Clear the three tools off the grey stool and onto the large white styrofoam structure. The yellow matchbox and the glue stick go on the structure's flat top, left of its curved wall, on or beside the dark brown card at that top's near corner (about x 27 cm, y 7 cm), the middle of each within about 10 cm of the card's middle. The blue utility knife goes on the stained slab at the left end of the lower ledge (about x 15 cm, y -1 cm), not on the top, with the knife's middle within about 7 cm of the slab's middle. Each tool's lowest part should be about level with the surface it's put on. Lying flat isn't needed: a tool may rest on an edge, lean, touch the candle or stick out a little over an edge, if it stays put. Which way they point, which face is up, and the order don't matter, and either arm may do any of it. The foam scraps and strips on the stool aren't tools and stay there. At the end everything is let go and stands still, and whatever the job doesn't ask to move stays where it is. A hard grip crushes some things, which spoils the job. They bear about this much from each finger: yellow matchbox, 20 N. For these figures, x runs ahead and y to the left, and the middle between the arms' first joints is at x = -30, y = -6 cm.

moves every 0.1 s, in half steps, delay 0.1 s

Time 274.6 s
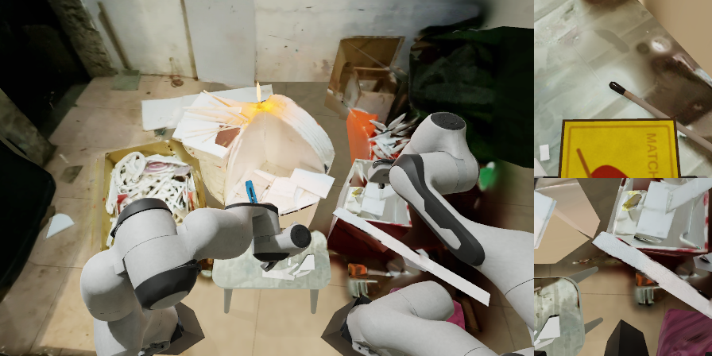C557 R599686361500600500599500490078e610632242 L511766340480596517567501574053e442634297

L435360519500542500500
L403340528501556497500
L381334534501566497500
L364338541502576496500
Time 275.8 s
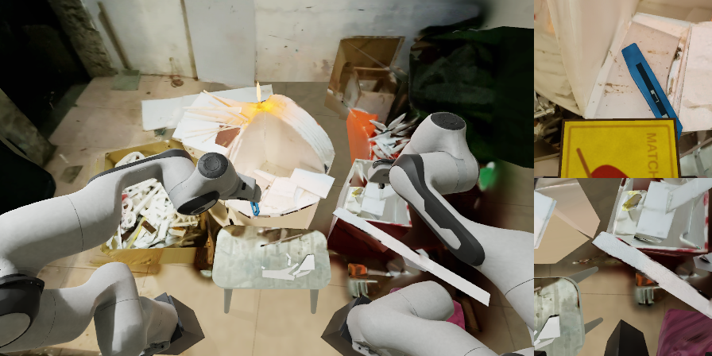C557 R599686361500600500599500490078e610632242 L469704368506597524597500475053e381624279

L417398608502582499500
L444410627500576500500
L464422643498568501500
L500450652497552502500
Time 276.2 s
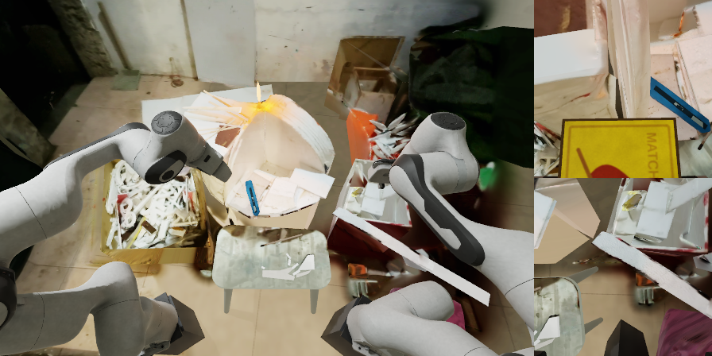C557 R599686361500600500599500490078e610632242 L454687385517596521578500438053e371628280

L526476658499538505500
L547512634501524509500
L555536609502512511500
L545558571502504512500
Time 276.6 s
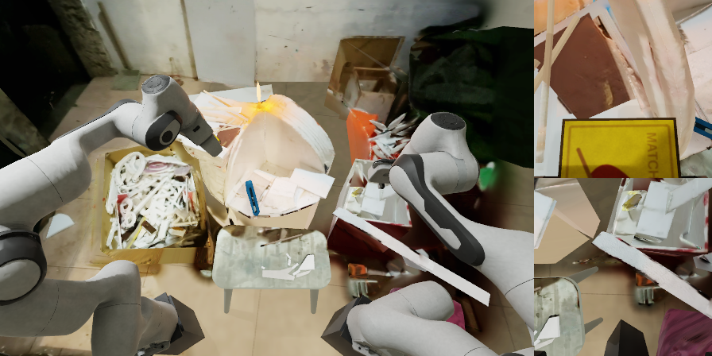C557 R599686361500600500599500490078e610632242 L454683405524596514563496423053e381625292

L528572549505500509500
L513572534506498506500
L502566524506498503500
L500550516
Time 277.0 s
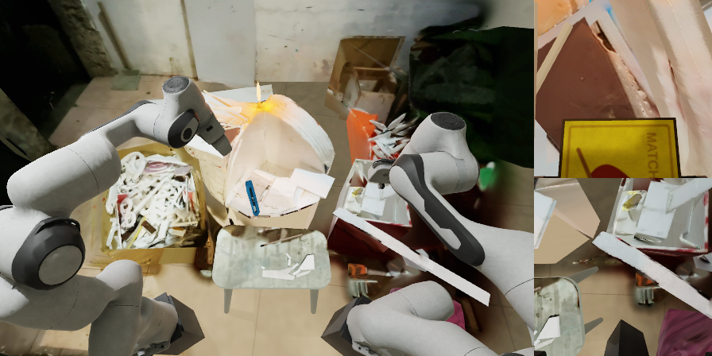C557 R599686361500600500599500490078e610632242 L458691409520597514562498422053e392624296

L502534511
L503524510
L503518510
L503518510
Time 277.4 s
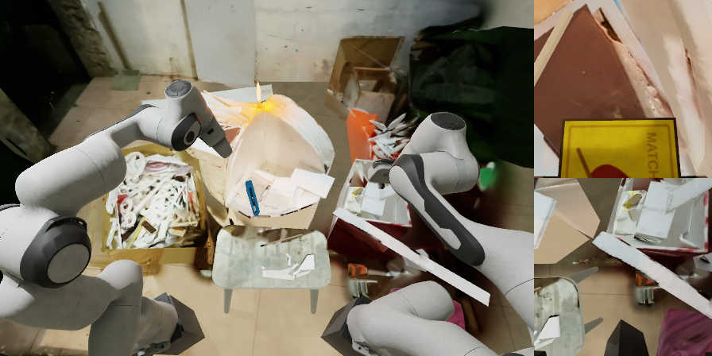C557 R599686361500600500599500490078e610632242 L458694410519597515563499422053e394624297

L505518509
L504516507
L504512502
L501506502
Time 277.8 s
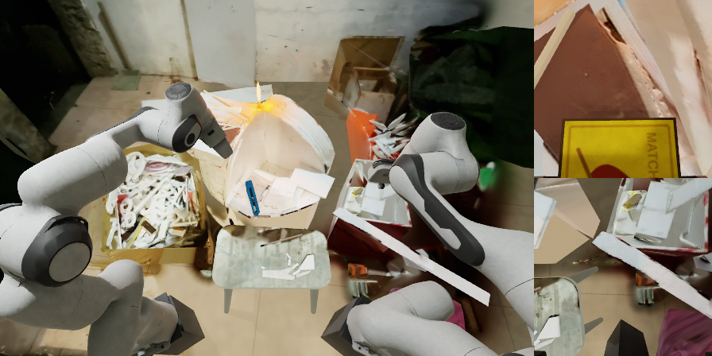C557 R599686361500600500599500490078e610632242 L458695411520597516563500422053e395624297

hold
hold
hold
hold
L500498500500500500513
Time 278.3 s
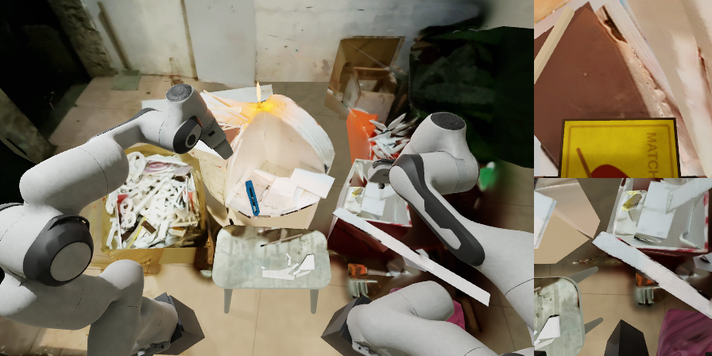C557 R599686361500600500599500490078e610632242 L458696411520597517563500422053e395624297

L500498500500500500513
L500498500500500500507
hold
hold
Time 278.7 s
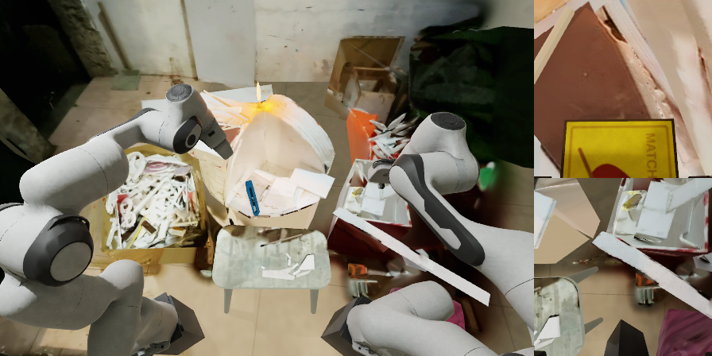C557 R599686361500600500599500490078e610632242 L458696411520597517563500422065e395624297

hold
L500476500
L500452500
L504438486499498498500
L503432468
L508446429499484498500
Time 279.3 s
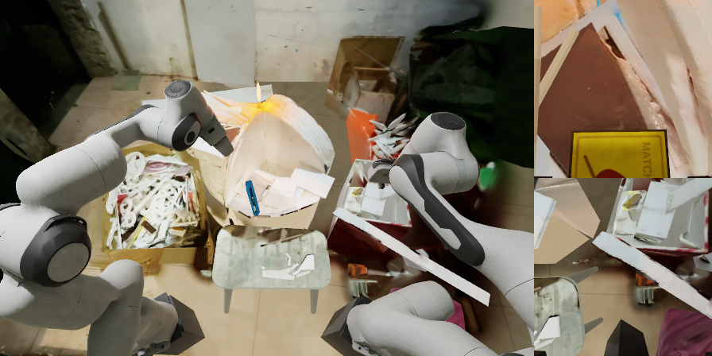C557 R599686361500600500599500490078e610632242 L460690411522596518563500422065e392624296

L514460395501472497500
L527494362506458494508
L539522342508448491508
L549558340514436488505
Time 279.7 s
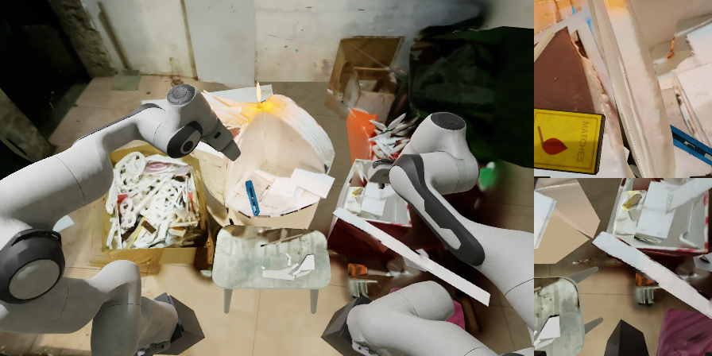C557 R599686361500600500599500490078e610632242 L465686399520596522573501432070e385624291

L558582347518426487500
L558598368522422490500
L540580408517440493500
L539580427518438495500
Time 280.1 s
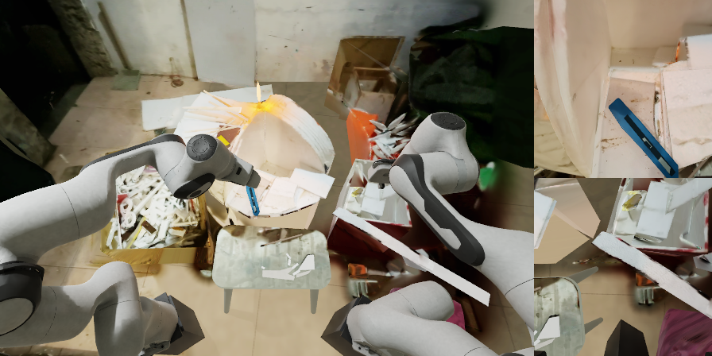C557 R599686361500600500599500490078e610632242 L477699375514592536593500463072e383624281

L524558457516452496500
L534568460520444498500
L531560470516452500500
L545576462519442501500
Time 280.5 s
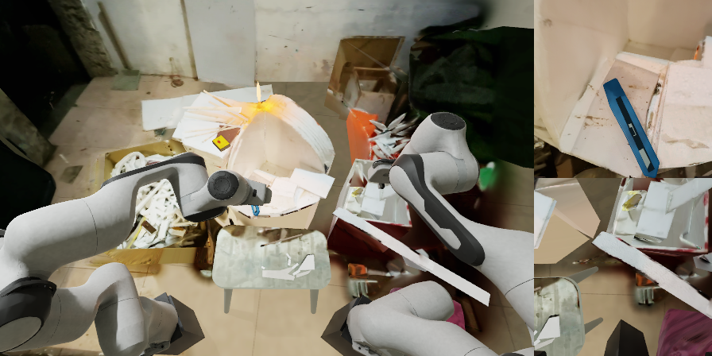C557 R599686361500600500599500490078e610632242 L481707367507590544599500485072e389623278

L540566473516452500500
L551582468518440503500
L537564481515450505500
L558578476521434509500
